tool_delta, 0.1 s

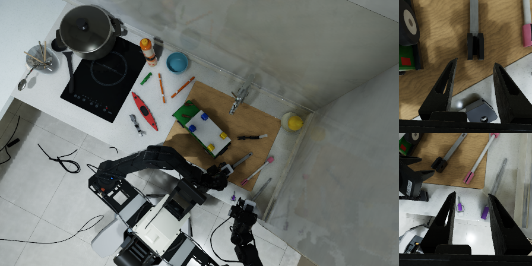R 197 1257 -94, 24 71 66, 93 1 -36, 36. L 125 1387 36, 55 76 35, 54 -1 -84, 41. Camera 1458, 1 99 16, 100 -1 0

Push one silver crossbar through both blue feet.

R500500500500500500499 L494505506501500499501
